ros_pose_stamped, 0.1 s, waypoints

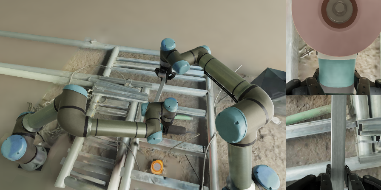R 541 -124 222, 8 -2 -100, 24 97 0, 26. L 275 -161 32, 0 -1 -100, 100 -6 0, 59. Camera -221 -70 1110, 57 7 -82, 12 -99 0
right_pose: {position: {x: 0.5407, y: -0.1244, z: 0.2219}, orientation: {x: 0.121, y: 0.992, z: -0.006, w: 0.041}}
right_gripper: {position: 0.0260}
left_pose: {position: {x: 0.2750, y: -0.1613, z: 0.0322}, orientation: {x: 0.727, y: 0.687, z: -0.002, w: 0.002}}
left_gripper: {position: 0.0591}

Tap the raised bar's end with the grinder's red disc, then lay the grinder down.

right_pose: {position: {x: 0.5409, y: -0.1239, z: 0.2220}, orientation: {x: 0.121, y: 0.992, z: -0.005, w: 0.041}}
right_gripper: {position: 0.0002}
left_pose: {position: {x: 0.2750, y: -0.1613, z: 0.0245}, orientation: {x: 0.726, y: 0.688, z: -0.002, w: 0.001}}
left_gripper: {position: 0.0183}
